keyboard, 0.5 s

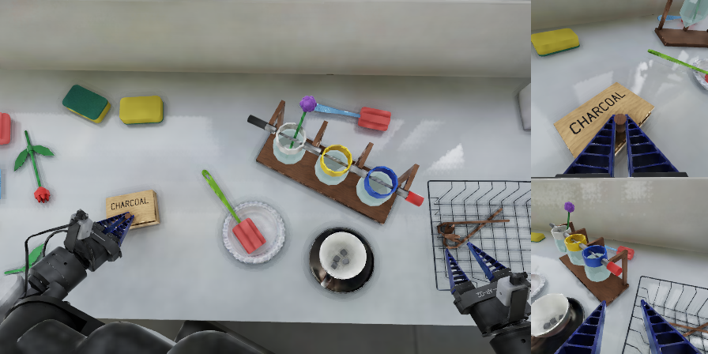R 376 786 74, -28 34 90, 95 0 30, 45. L -325 941 168, 54 43 72, 83 -12 -55, 14. Camera 1002, 0 96 27, 100 0 0

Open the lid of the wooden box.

L> a2 r18 w11 k19 l4 x14
